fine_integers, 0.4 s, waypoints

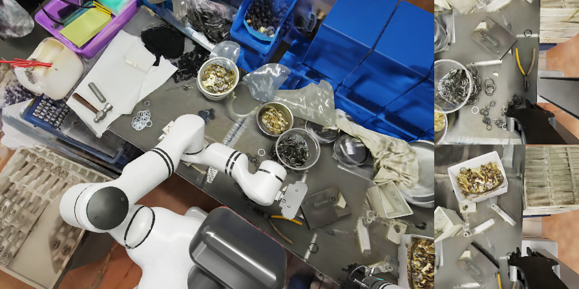R 166 -350 112, 0 0 -100, -100 -7 0, 25. L 227 -21 69, 1 -6 -100, -100 -6 -1, 32. Camera 102 46 933, 22 15 -96, 55 -83 0
16627,-34987,11228,23001,-21393,-6,2459,22699,-2115,6873,22585,-21296,770,3170

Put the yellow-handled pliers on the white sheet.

16613,-34989,11217,22977,-21400,-2,2474,19524,-7417,5365,22523,-20930,1025,3134
